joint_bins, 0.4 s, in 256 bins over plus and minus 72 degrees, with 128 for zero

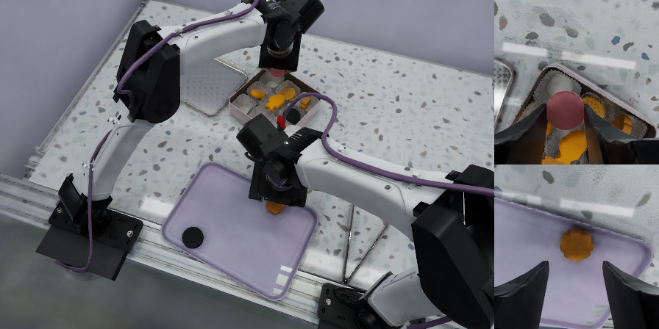R joints 58 93 57 -43 14 49, 166 -59 57, 30 5 -95, 13 -99 -1, 57. L joints -33 139 128 -49 -24 -37, 495 31 92, 60 9 -80, 16 -99 1, 39. Camera -94 -78 718, 43 14 -89, 31 -95 0

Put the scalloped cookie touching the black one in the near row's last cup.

128 128 128 128 128 128 168 128 128 128 128 128 128 0
